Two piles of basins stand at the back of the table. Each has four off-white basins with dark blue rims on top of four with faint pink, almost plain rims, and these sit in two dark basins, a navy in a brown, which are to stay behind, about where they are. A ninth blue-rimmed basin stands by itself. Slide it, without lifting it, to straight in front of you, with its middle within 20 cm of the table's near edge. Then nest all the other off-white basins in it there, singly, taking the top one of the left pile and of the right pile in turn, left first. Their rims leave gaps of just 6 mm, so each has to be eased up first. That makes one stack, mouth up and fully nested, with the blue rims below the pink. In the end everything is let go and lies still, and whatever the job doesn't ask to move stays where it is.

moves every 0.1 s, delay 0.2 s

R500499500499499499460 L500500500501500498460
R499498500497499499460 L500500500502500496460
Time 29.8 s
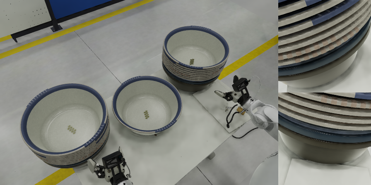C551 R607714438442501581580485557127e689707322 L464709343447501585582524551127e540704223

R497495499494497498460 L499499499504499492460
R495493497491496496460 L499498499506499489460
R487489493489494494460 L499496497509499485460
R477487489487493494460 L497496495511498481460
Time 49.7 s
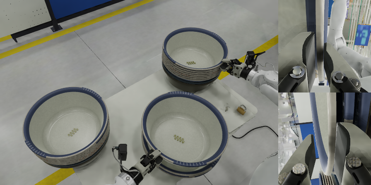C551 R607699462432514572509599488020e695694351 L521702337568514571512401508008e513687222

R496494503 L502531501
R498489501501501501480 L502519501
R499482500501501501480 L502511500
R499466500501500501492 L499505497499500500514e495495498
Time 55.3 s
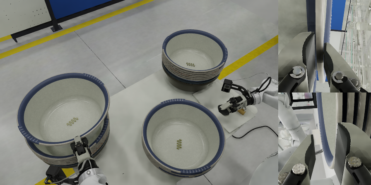C551 R596710395406512469512599503020e702685354 L450672341460515590494401514008e516688219

R535500554499526498500 L549486483501524501492
R532500558499528498500 L554493484500526501492
R525498560499529498500 L557499488500528501492
R520497560499529498500 L560499493501530501492
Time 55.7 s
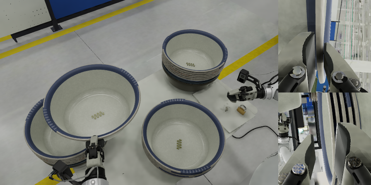C551 R609707419401512507511599498020e710681350 L471665334494514599500401514008e516682211

R511496554500528499500e494515491 L559507499500529500492
R504496549500528499500e488521493 L559513503500529500492
R497494540499525500500 L557516507500527500492e486497516
R492492533500521500500 L553517511501525500492e486502522
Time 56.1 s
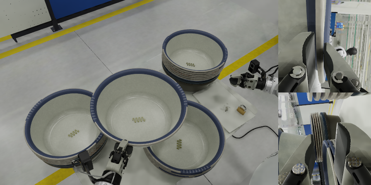C551 R615706444414514549511599492020e709683347 L498668333538513592506401512008e513678210

R489496523500516500500 L545514512502521500492
R487498516500513500500 L538511511501517500492
R490500509500508500500 L525504509501511500492
R491501503500503500500 L516499507501507500492
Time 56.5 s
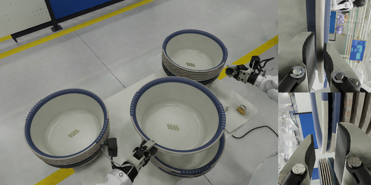C551 R613703456431513571508599489020e703690347 L517676336564514576510401510008e508678217

R496503502 L506496504501503500492
R498504500 L502496502
R500504499 L500497500
R500505499 L500497500
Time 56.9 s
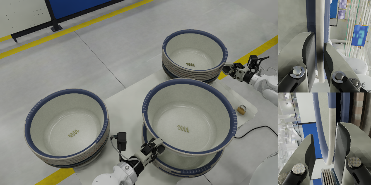C551 R610702457433512573507599490020e700692348 L522677338568514572510401509008e507679221

R500505499 L499497500
R500504499 L499496500
R501503500 L499496500
R501502500 L500497500
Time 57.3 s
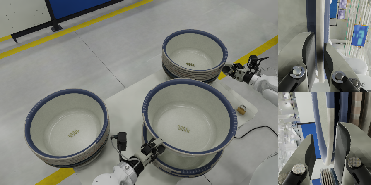C551 R610702457433513573507599489020e700692348 L522677338569514572510401509008e507679221

hold
hold
hold
hold
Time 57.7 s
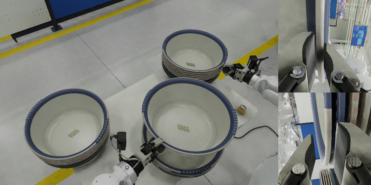C551 R611703457433513573508599489020e700692348 L522676338569513572510401509008e507679221

hold
R497499503 L500505499
R494499506 L499510498
R491497509 L499523497
R490497509 L499533496498500501492
R492496507 L500542495
R494495506 L500544495
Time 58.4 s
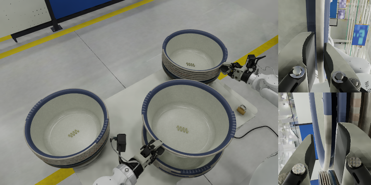C551 R608703460433514573509599489020e698692350 L521683337569514572511401508008e508681220

R494494505 L501546496
R494493505 L501545498
R495493504 L501539499
R495493503 L501533500
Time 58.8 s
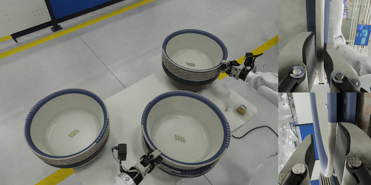C551 R606702462433515573509599488021e696692352 L521700336568514571512401508008e511684220

R497487502501499501480 L501520500
R498481501501499501480 L501512500
R499464501501500501491 L497506497499500501514
R500451501502501501493 L494505494499500500512
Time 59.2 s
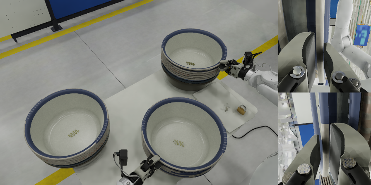C551 R605701462432516572510599488008e695691354 L521708336568514572511401509008e513687221

R500438499503499502493 L485504487499497500509
R500435496503497503493 L479505483498495500500e495485484
R501436485504493503493e508491503 L469505480498490501500e496481477
R502441473504488502493e513489499 L462507478497486501500
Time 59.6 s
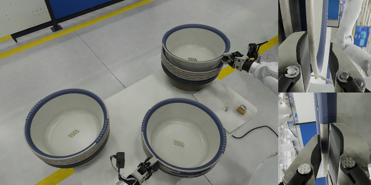C551 R605683461432516571509599487008e698688355 L516707332566513574510401508019e513685218

R503456461502483502493 L453506479498481500500
R504469454502480502493 L446505481498477500500
R501485447502476501493 L440505486497473500500
R498493443501474500493 L438504491498471500500
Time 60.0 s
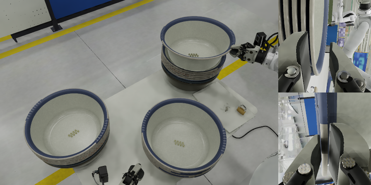C551 R606665445416513552509599491008e705683354 L496707326543513589508401511019e515680210

R493498440500472500493 L439503497499471499500e516510493
R489498439501471501493 L440503503499470499500e515516500
R483503442501471501493 L447501510499471500500
R478508444501471500493 L454499514499473500500
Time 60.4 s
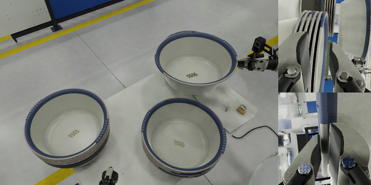C551 R602665419402512513512599497009e711677352 L468707325500514599502401514019e519681206

R475510447500473500493e485503517 L464499517500476500500
R474509451501476501493e478511517 L473500519500478500500
R474506459500480503493 L483501518500483500500
R476504465500483503493 L489499518500488500500
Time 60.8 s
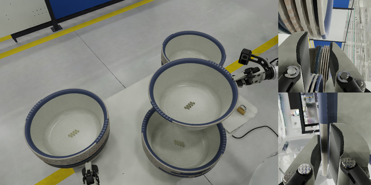C551 R593671396404514474514599501009e707676357 L450706331462515591496401515019e522688211

R483500477501488502493 L494501513500493500500
R488496485501492502493 L498501509500497500500e504509511
R494494494500497502493 L499504504
R498495498 L500504500
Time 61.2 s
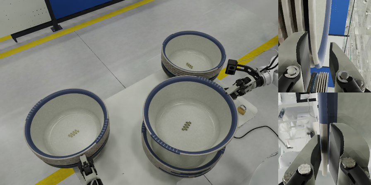C551 R586674386411513457513599504009e701680361 L447705336451514586495401513019e523693216

R499495500 L500504499
R499495500 L500504499
R499495500 L500504499
R499496500 L500504499
R500497500 L500504499
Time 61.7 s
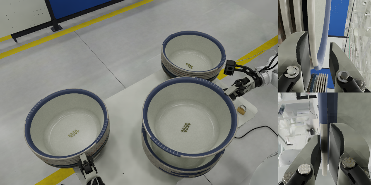C551 R586674385411512456512599504009e700680361 L446705337451514586494401513019e524694218

R500498500 L500503499
L501502500
hold
hold
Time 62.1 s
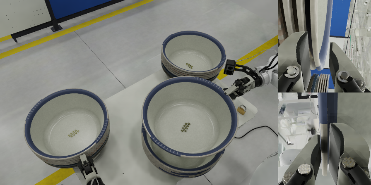C551 R586673385411512456511599503009e699681361 L446706336451515586494401514019e524694218

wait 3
R500504499 L498500503
R500509499 L496500506
R500523498500500498493 L494499509
R500533497 L493499511
R500541496 L494497509
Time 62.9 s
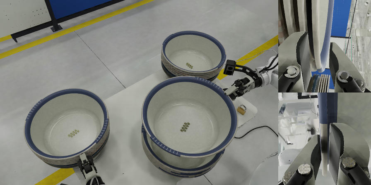C551 R586676385411512457511599505009e699682361 L445706338451515586494401514019e523694219

R500545496500500498493 L496495507
R500547497 L496494506
R500545497 L496493506
R500539498 L496493505
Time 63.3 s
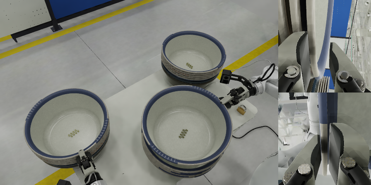C551 R585692385411514457512599506009e699685358 L444706341451515586494401514019e521694222

R500533498 L497495504
R500521498 L498490502501499500480
R501514498 L498484500501499500480
R504508500499499499514 L499467500501500501492
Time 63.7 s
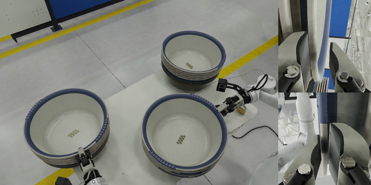C551 R585704385411513457512599505008e697688356 L443705343451516585493401515008e520694224

R508506501499499499513 L498454499501500501492
R515504508500502499509e512489501 L500441498502501502492
R523504515500505499500e518485500 L503437498503502503492
R530507524500511497500 L513438494503507503492e494492493
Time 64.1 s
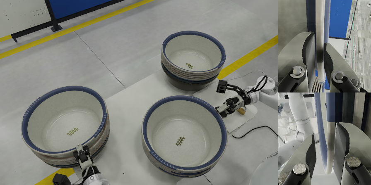C551 R588704386411512457510599505020e699687356 L444692342451518586492402516008e518692222

R533508531500515497500 L523443490503512502492e496490488
R536508539500519498500 L534456485503517502492
R536508547499523498500 L541469483502520502492
R534509555499526497500 L549485483501524501492
